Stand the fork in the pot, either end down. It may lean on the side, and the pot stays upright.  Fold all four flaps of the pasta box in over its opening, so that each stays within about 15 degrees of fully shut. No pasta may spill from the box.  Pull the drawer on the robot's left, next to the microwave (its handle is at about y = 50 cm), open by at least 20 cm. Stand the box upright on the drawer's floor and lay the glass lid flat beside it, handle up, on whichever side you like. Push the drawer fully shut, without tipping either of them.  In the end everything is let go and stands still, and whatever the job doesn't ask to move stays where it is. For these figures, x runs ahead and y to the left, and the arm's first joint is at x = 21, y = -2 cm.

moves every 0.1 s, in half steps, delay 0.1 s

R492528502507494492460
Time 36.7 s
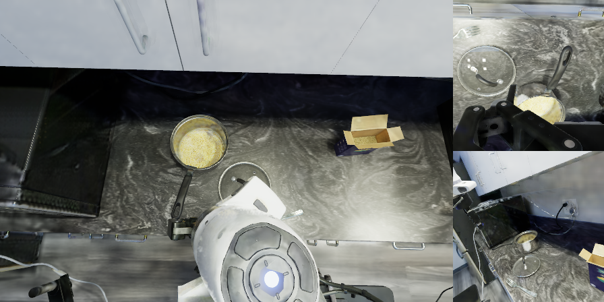C572 R493635255482597513402482499088e552539141

R483556502513486482460
R469602505524476468460
R459636508530468458460
R455648505529460456463
R457646504526452459472
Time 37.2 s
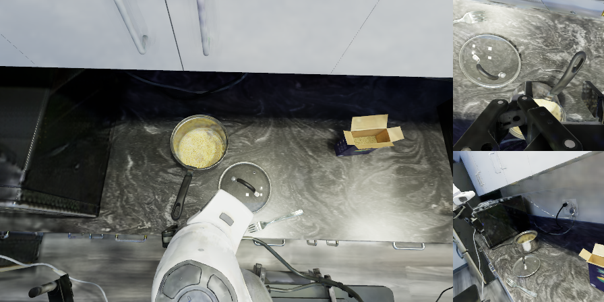C572 R489649255496597524401500485052e546538147

R462626504520446465481
R465610502513442469491
R468590499507438474500
R469576496503436476500
R465564493499434480500
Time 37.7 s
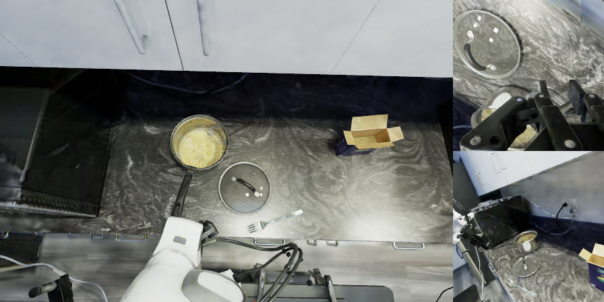C572 R484672254510592537418529451029e535537164

R460558491498432483500
R446560487495430489500
R435564482493430495500
R417572473488430504500
R405580468486432512500
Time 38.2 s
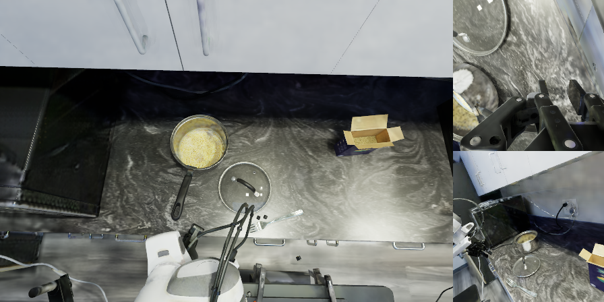C572 R479683250503591541453538420029e538539184

R389588463483434520500
R374596457481436528500
R359604453482442531500
R350612453485448532500
R348622461499460528500
